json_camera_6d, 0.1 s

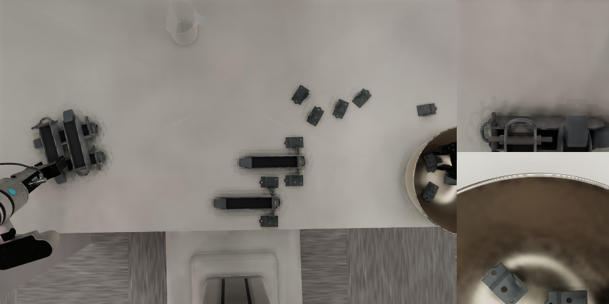R 471 18 692, -5 -5 100, -30 -95 -6, 30. L -374 28 661, -7 -30 95, -96 27 2, 44. Camera 720, 0 -3 -100
{"right": {"position": [0.471, 0.018, 0.692], "rotation": [-0.951, 0.308, -0.038, -0.305, -0.950, -0.061], "gripper": 0.030}, "left": {"position": [-0.374, 0.028, 0.661], "rotation": [0.263, 0.913, 0.312, -0.962, 0.271, 0.016], "gripper": 0.044}}

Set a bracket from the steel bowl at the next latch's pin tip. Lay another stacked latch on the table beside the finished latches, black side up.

{"right": {"position": [0.471, 0.018, 0.696], "rotation": [-0.954, 0.299, -0.030, -0.297, -0.953, -0.057], "gripper": 0.018}, "left": {"position": [-0.371, 0.028, 0.673], "rotation": [0.261, 0.913, 0.315, -0.963, 0.269, 0.019], "gripper": 0.045}}
